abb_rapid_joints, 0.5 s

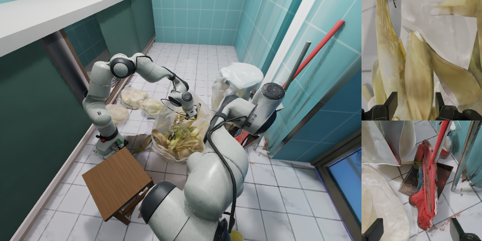R joints -6 -63 -7 -161 -1 126 -9, 353 -442 403, 48 1 -88, -2 -100 -2, 88. L joints -18 30 -26 -115 60 140 -13, 504 -8 85, 39 12 -91, -88 -23 -41, 54. Camera -287 -389 983, 58 34 -74, 51 -86 0
T_ROB_R: MoveAbsJ [-5.9,-63.2,-6.8,-161.1,-0.6,125.5,-8.8], vmax, fine, tool0;
T_ROB_R: g_MoveTo 87.8;
T_ROB_L: MoveAbsJ [-18.0,30.2,-26.3,-115.5,59.9,140.3,-13.1], vmax, fine, tool0;
T_ROB_L: g_MoveTo 54.1;

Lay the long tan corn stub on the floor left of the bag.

T_ROB_L: MoveAbsJ [-18.6,35.1,-25.0,-112.2,61.3,142.2,-13.2], vmax, fine, tool0;
T_ROB_L: g_MoveTo 53.9;
